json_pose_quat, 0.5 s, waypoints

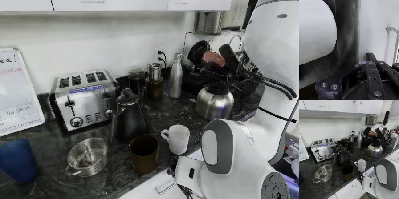R 290 407 -61, 71 -1 -71, -71 2 -71, 0. Camera 45 633 434, 75 -44 -49, -52 -85 -3
{"arm": {"position": [0.290, 0.407, -0.061], "rotation": [0.269, -0.647, 0.660, -0.271], "gripper": 0.000}}

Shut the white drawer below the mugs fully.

{"arm": {"position": [0.241, 0.407, -0.027], "rotation": [0.254, -0.656, 0.661, -0.259], "gripper": 0.037}}
